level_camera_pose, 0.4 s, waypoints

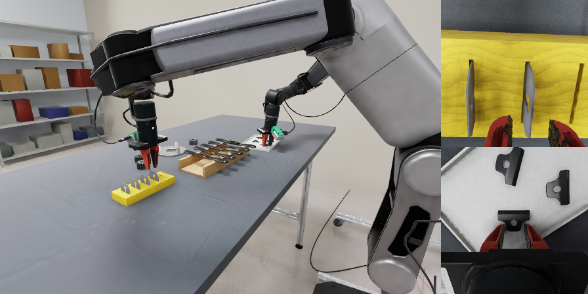R 225 337 1125, -7 98 17, 89 -2 46, 30. L -211 280 697, 3 100 5, 58 -6 81, 18. Camera 353, 0 30 95, 100 0 0
R556584531493598517589498546030 L447570424503600505558494581018

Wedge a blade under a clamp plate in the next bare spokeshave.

L447575423503600505559494581020
